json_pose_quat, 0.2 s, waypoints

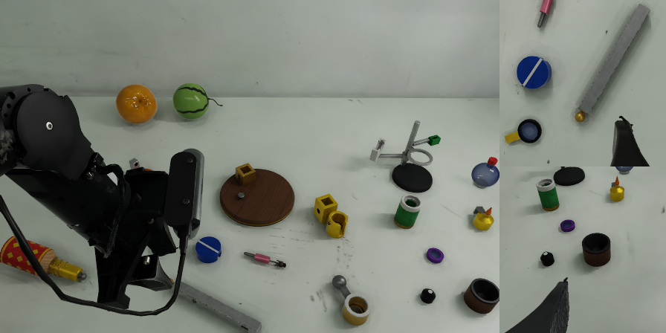R 170 -315 121, 91 -8 -40, -12 -99 -9, 100. L 285 115 142, 13 -32 -94, -99 0 -14, 36. Camera 18 28 527, 74 -2 -67, -1 -100 1
{"right": {"position": [0.170, -0.315, 0.121], "rotation": [0.003, -0.834, 0.074, -0.547], "gripper": 0.100}, "left": {"position": [0.285, 0.115, 0.142], "rotation": [0.065, 0.688, -0.704, 0.163], "gripper": 0.036}}

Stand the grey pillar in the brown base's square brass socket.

{"left": {"position": [0.290, 0.083, 0.120], "rotation": [0.099, 0.617, -0.770, 0.130], "gripper": 0.035}}
